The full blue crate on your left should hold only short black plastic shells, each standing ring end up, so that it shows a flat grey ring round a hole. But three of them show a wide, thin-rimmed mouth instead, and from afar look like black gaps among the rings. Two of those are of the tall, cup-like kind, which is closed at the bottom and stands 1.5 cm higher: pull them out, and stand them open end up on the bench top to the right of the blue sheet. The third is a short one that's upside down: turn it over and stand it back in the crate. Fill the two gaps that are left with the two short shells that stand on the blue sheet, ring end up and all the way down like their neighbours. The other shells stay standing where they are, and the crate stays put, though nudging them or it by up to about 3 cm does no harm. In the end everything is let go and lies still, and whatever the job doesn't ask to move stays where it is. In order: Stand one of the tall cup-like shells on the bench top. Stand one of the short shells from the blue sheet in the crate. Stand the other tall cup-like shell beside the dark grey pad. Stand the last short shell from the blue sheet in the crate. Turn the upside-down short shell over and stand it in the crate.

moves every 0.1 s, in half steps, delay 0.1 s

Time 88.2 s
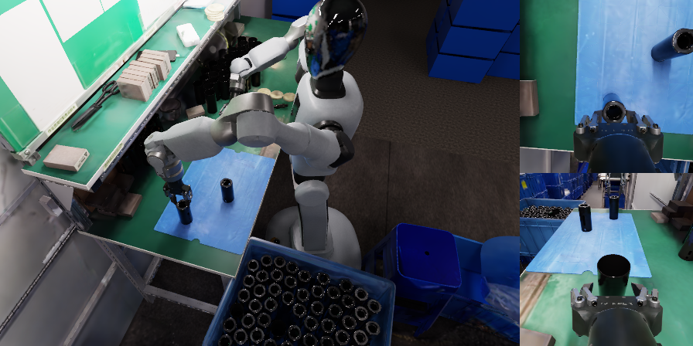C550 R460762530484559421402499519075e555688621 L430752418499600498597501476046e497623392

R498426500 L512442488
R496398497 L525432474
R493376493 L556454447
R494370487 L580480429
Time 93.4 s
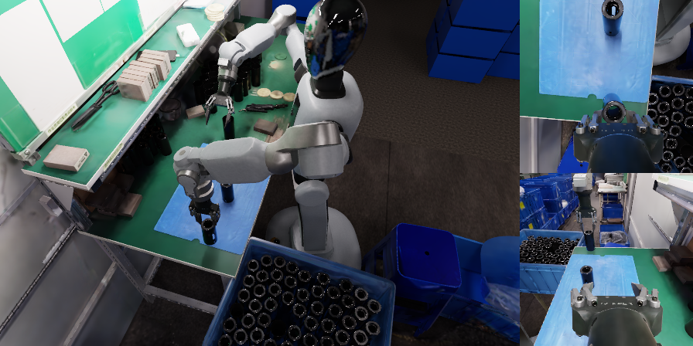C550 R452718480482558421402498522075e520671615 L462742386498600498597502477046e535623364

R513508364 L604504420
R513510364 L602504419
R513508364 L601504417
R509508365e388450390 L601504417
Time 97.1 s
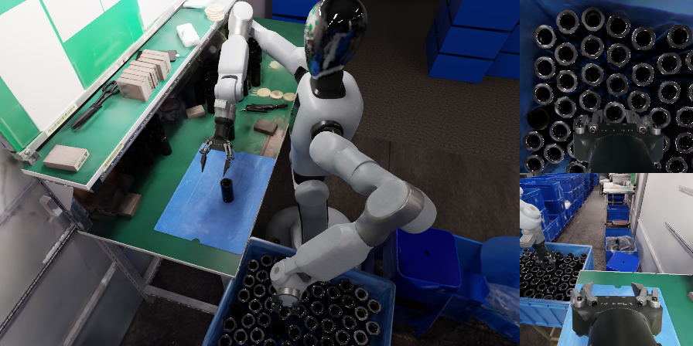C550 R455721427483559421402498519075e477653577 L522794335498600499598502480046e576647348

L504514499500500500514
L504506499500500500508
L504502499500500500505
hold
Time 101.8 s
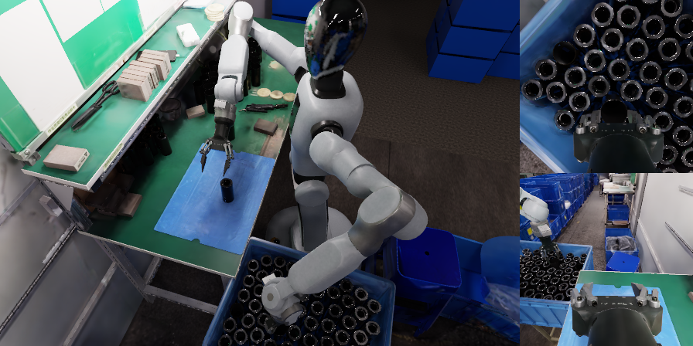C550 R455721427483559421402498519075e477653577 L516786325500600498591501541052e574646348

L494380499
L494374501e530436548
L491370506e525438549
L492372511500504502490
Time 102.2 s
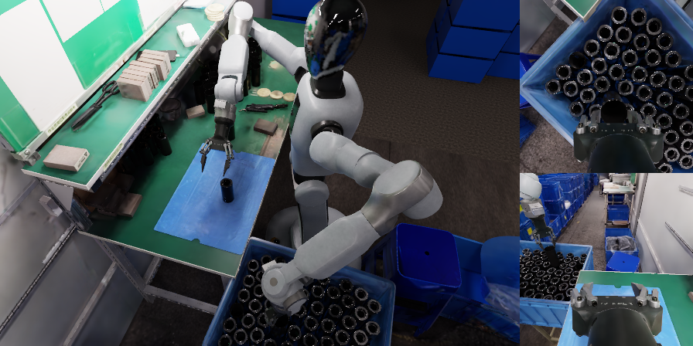C550 R455721427483559421402498519075e477653577 L515758326500600498591501541052e580635357

L477382534500510502490
L464388550500514502490
L449412576500520500490
L443430587498522500490e478456531
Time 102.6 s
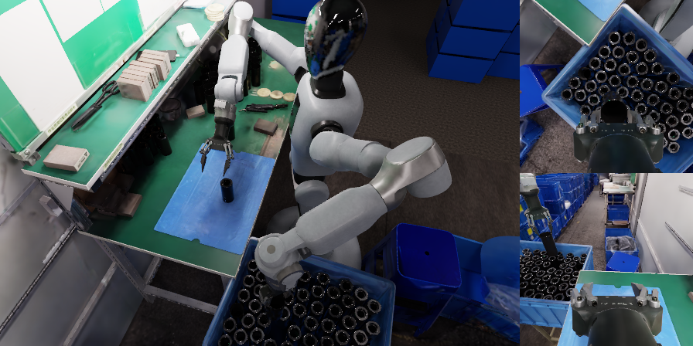C550 R455721427483559421402498519075e477653577 L509739334499600498594502533052e582628363

L438452603500526500490e464454528
L438462603498528500490
L437470608500528500490
L437470608500528500490
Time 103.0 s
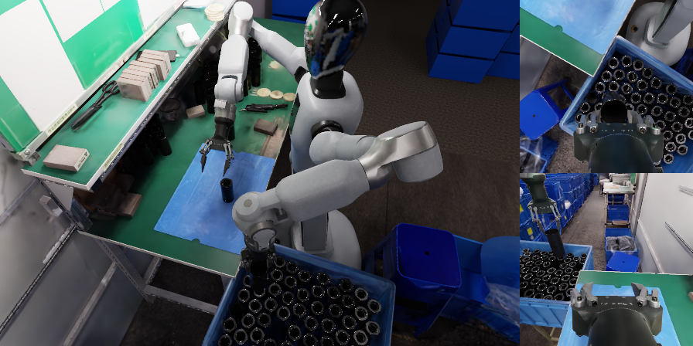C550 R455721427483559421402498519075e477653577 L496730354498600498599502516052e575622367

L437472610500528500490e439464519
L437472610500528498490e429456530
L436470604498528498490
L436472604498526500490
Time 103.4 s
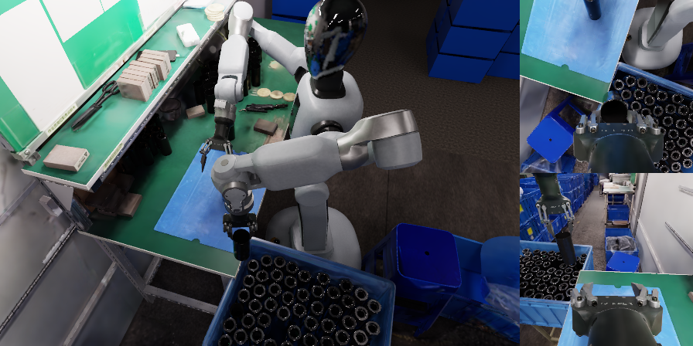C550 R455721427483559421402498519075e477653577 L482723378498600499600502495052e561615371

L434472604498524502490
L434476606500522500490e420464548
L431482607500520500490e414464557
L430486605498518502490
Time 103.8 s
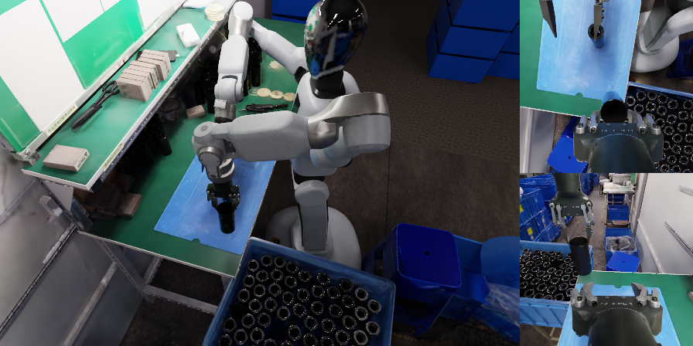C550 R455721427483559421402498519075e477653577 L470719397498600499598502481052e547610377

L435492600500512502490
L438494594500510500490
L453498567500508500490
L465498546
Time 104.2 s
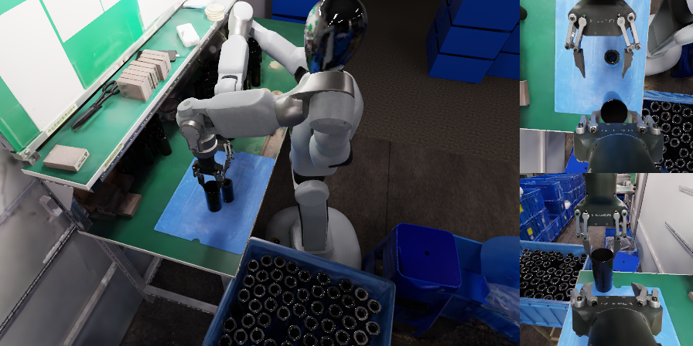C550 R455721427483559421402498519075e477653577 L459718415498600499596502473052e534607386

L482498521
L492498509
hold
hold
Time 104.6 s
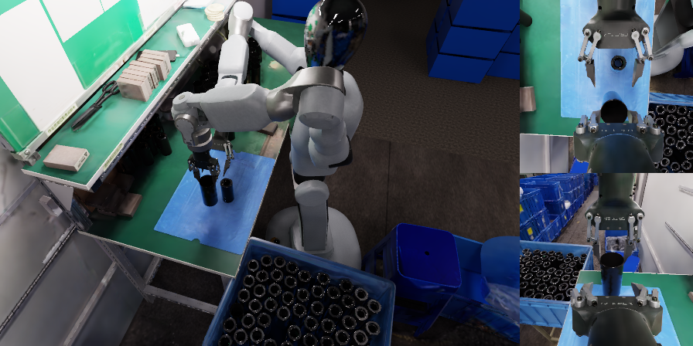C550 R455721427483559421402498519075e477653576 L457718417498600499596502473052e530607389

hold
R498506489
R496514479
R490530464
R486540453
R486540453
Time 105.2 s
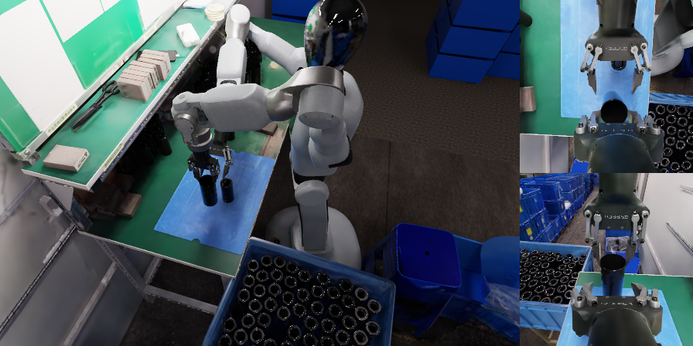C550 R453725421483558421402498519075e473655570 L457718418498600499596502473052e530606389

R488534457 Le503492515
R488526467 Le503490519
R491522474 L501498496
R494512487500500500460
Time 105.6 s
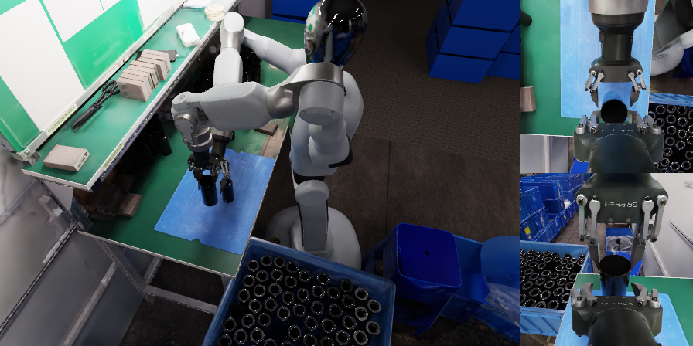C550 R451731413484559421402499519071e469658562 L457718418498600499596502473052e530606391

R496504497500500500460
R498500502500500500464
R502500500500500500479
R502500500500500500479
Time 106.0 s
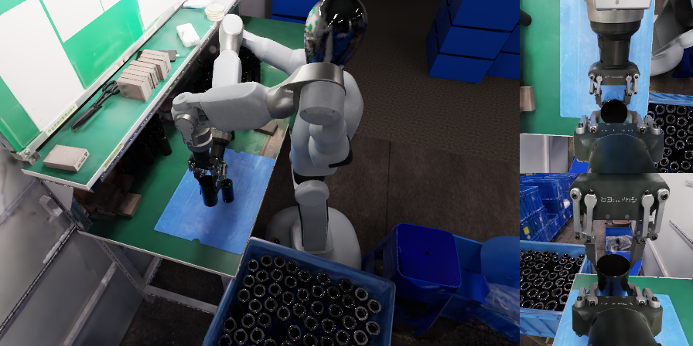C550 R451731413483559421402498519051e468658561 L457718417498600499596502473052e530605391

R502500500500500500479
L500500502500500500517
L500500502500500500517
L500500500500500500515
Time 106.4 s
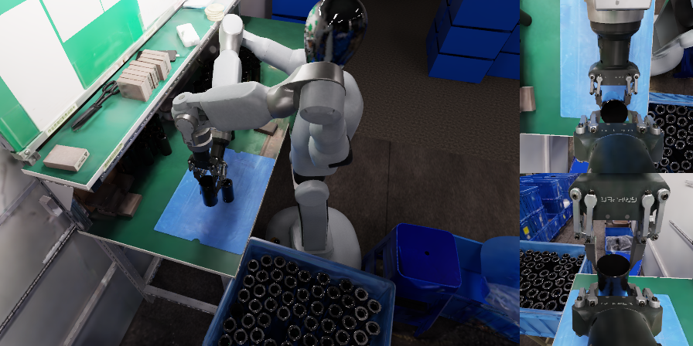C550 R451731413484559421402498519051e468658561 L457718418498600499596502473065e530605391

L500500498500500500505
hold
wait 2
R499500518
R500500535
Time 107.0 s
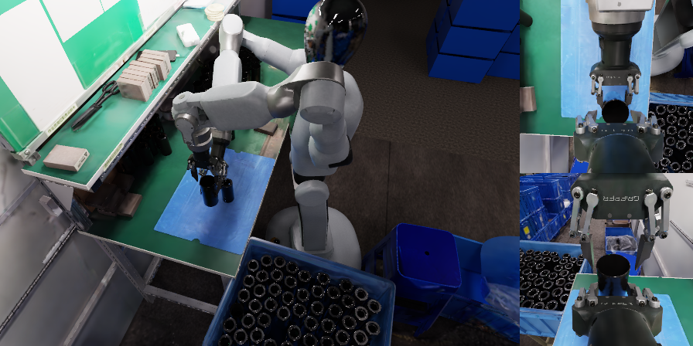C550 R451731414484559421402499519051e470658564 L457718418497600499596502473067e530605391

R501500571
R504500598
R504502621e561518619 L507506516e501494516
R507502627e577524624 L515512531e500492520
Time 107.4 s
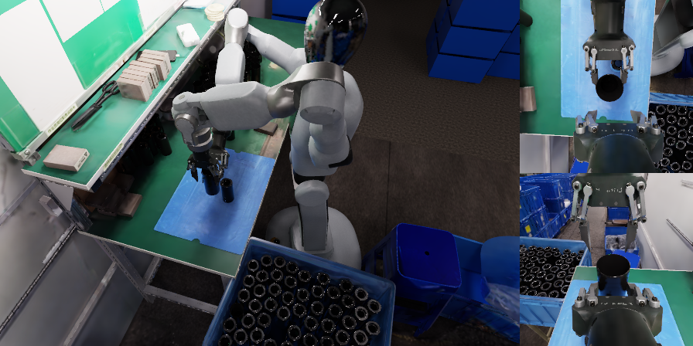C550 R452731435484559421402498519051e480660582 L457719419497600500596502474067e530605393

R508502632 L530522558498498500500
R506502631 L540528581
R504502631 L548544592498498500500
R504500631 L550558593e467506514
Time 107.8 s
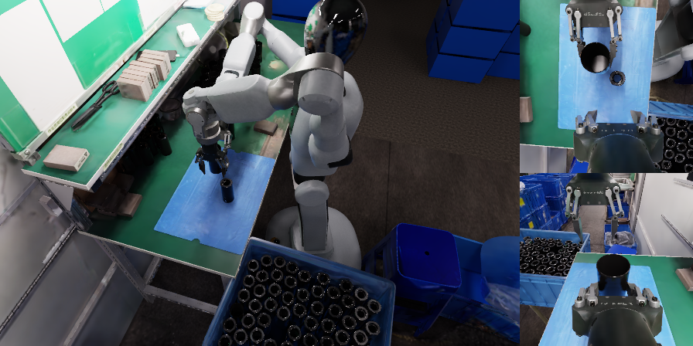C550 R453731458484559421402498518051e497664602 L463724434496600500597504476067e528604397

R513500630 L541582565e443518500
R521502628 L529594542
R536504623 L517578515
R545504620 L511556504
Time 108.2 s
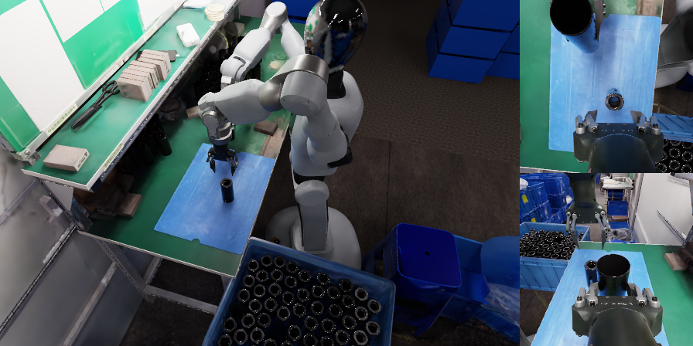C550 R459732486484559421402498518051e529676617 L468741443497600499597503476067e520606399

R559504612 L504528501
R568504606 L504512499
R578508596
R581508592
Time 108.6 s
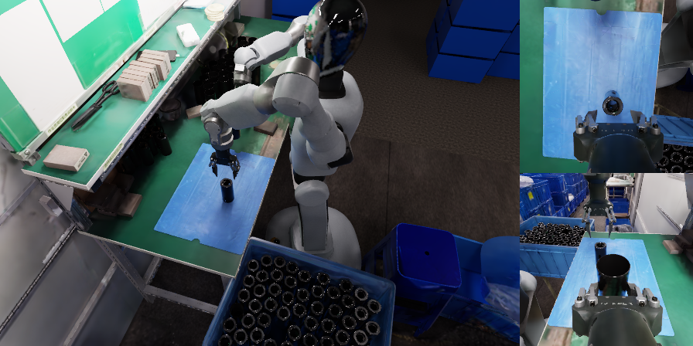C550 R472734505485559421402498518051e558690619 L469743443497600499597503476067e517607399

R575532581e657550452
R566556573e638518448
R549586552
R528596534
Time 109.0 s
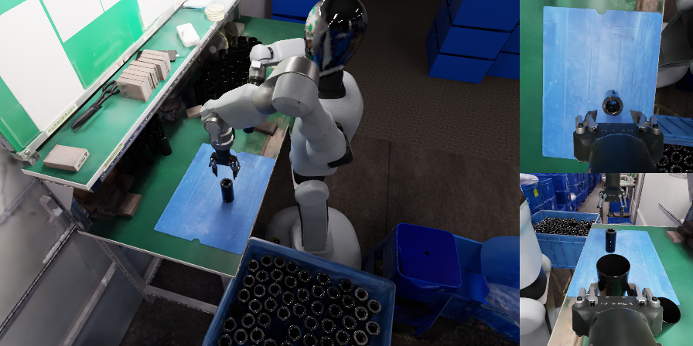C550 R485744519483559421402497519052e583699612 L469743443497600499597502476067e517607399

R516580515
R507558505
R502530500
R502512500
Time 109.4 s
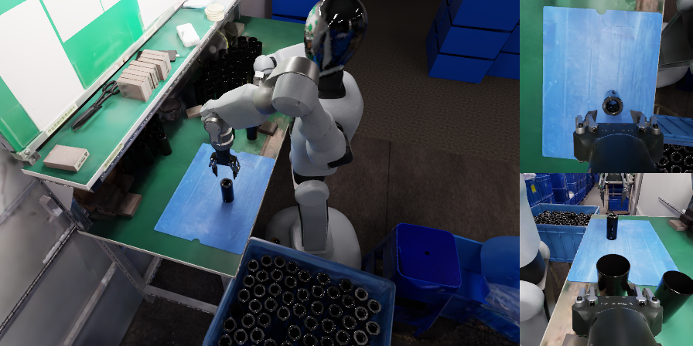C550 R487756521483558421402498519052e587698611 L469743443497600499597502476067e517607399

hold
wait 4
R500512500 L500516502
R500522500 L501530504500498500500
R502528500 L504538503
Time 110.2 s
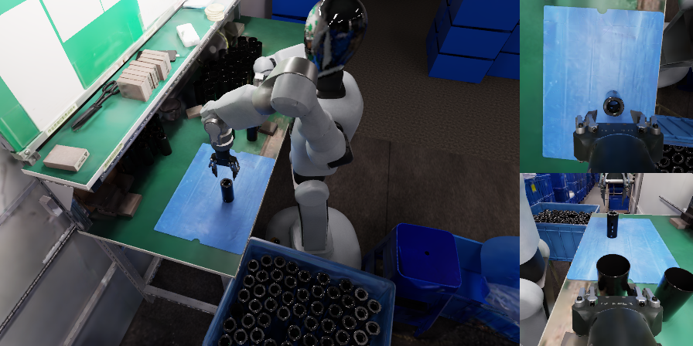C550 R487759521483559421402498519052e586698611 L468747444497600499597503477067e514608400

R502528502 L502536500
R502524502 L502532500
R500520500 L502528500
R500510500500500500525 L502516500500500498463
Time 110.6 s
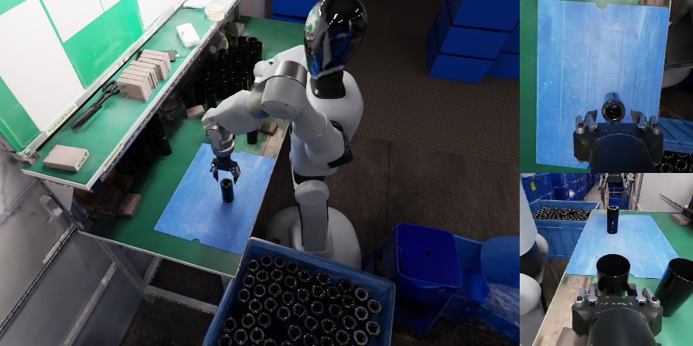C550 R487763521483559421402498519052e585697612 L468753444497600499597503477067e511610400

R500504500500500500525 L502504498500500498463e493508493
R500500500500500500521 L500498500500500500472
R500500500500500500507 L498498502500500500486
L500500502500500500485
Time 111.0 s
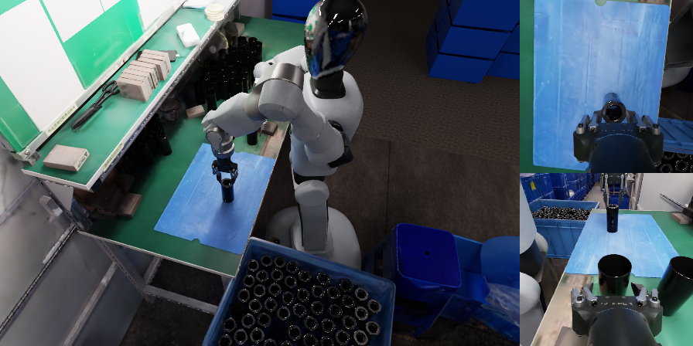C550 R487763521483559421402498519075e585697612 L469753443498600499597502477046e510610400

L500500502500500500485
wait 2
R500482500 L500480498
R500464500 L500460498
R500426498 L504440480502496502490
R500398498 L511434461502494502490
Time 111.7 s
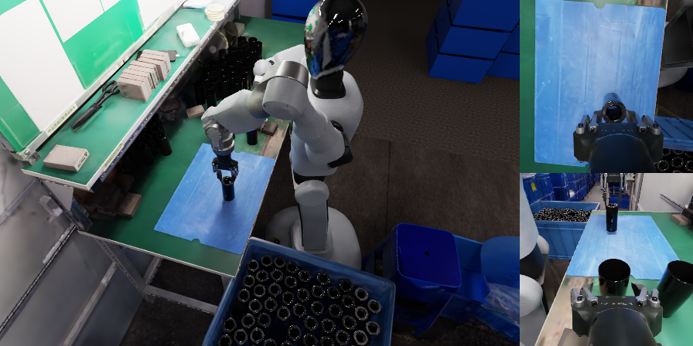C550 R488757522484559421402500519075e586698611 L470747442498600498597501478046e515609397

R491380494 L529458422500488500490
R487376492 L540484393500484500490
R465398471499500504500 L553500378500480498490
R442422451497500506500e408468544 L555502378502480500490
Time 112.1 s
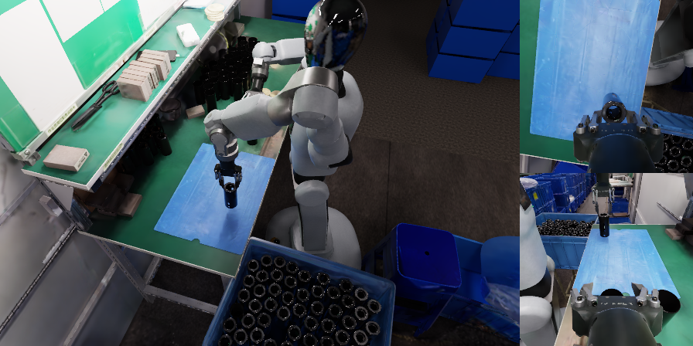C550 R484734519483558420402500521075e581698613 L476741423498600498599502488046e532608386

R425450431495498503500e377444550 L555504378502480500490
R416468426496498501500 L557504378502480498490
R416478415496496501500 L555504378500480498490
R419480408496498501500 L551504377500480500490
